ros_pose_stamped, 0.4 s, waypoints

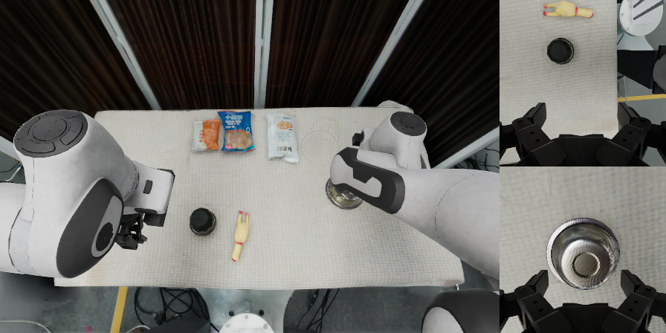R 541 -264 83, -1 -2 -100, -3 -100 2, 85. L 327 251 299, -3 2 -100, -100 0 3, 85. Camera 205 28 878, 41 3 -91, 10 -99 1
right_pose: {position: {x: 0.5412, y: -0.2644, z: 0.0826}, orientation: {x: 1.000, y: -0.014, z: -0.005, w: 0.009}}
right_gripper: {position: 0.0849}
left_pose: {position: {x: 0.3270, y: 0.2508, z: 0.2991}, orientation: {x: 0.708, y: -0.706, z: -0.015, w: 0.004}}
left_gripper: {position: 0.0849}

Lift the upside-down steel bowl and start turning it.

right_pose: {position: {x: 0.5461, y: -0.2632, z: 0.0760}, orientation: {x: 1.000, y: -0.010, z: -0.001, w: 0.003}}
